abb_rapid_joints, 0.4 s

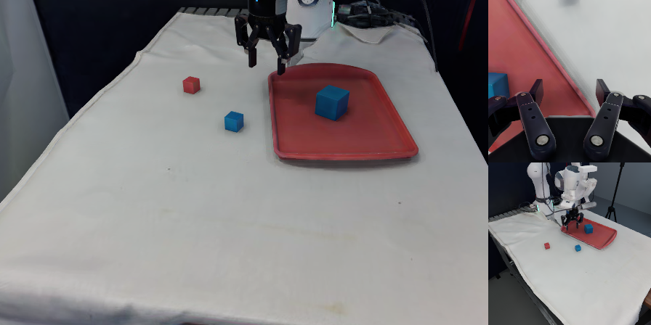R joints 36 3 -45 -153 5 155 12, 409 -74 87, 0 0 -100, -44 -90 0, 67. Camera 1215 9 447, -79 -13 -60, -15 99 -2
MoveAbsJ [36.1,2.9,-45.3,-153.2,4.9,155.0,11.7], vmax, fine, tool0;
g_MoveTo 66.9;

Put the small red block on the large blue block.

MoveAbsJ [30.8,3.5,-48.5,-153.1,6.3,155.2,-0.7], vmax, fine, tool0;
g_MoveTo 66.4;
